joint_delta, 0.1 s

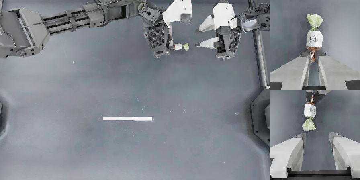R joints -64 -2 51 71 36 -127, 233 -210 76, 9 68 -73, 99 4 16, 32. L joints 28 48 -32 -28 52 39, 228 -127 39, -15 -53 -84, -99 0 17, 7. Camera -141 -7 810, 28 -2 -96, 0 -100 2

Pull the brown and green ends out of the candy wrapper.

R500500500500500500499 L505499480502502498495
